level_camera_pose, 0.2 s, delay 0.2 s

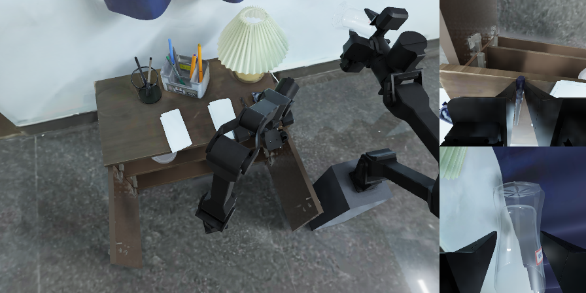R 368 607 620, -21 7 98, 24 -96 12, 56. L 126 886 457, -10 96 25, -93 0 -36, 10. Camera 900, 1 91 41, 100 -1 0
R592652405479507598524404512056 L531722364490596525407500464010

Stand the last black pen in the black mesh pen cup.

R592652405480507598524404512016 L532722364490596525407500464001
